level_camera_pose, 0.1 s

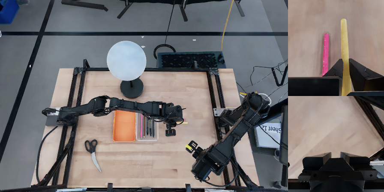R 276 926 81, 3 100 3, 75 0 -66, 21. L 171 969 276, 56 83 0, -1 0 -100, 9. Camera 1033, -1 91 41, 100 1 0
R569731270503600503575500434021 L543742319556583500499500400009

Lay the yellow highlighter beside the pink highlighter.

R569731270503600503575500434020 L543754319554584498497500400000
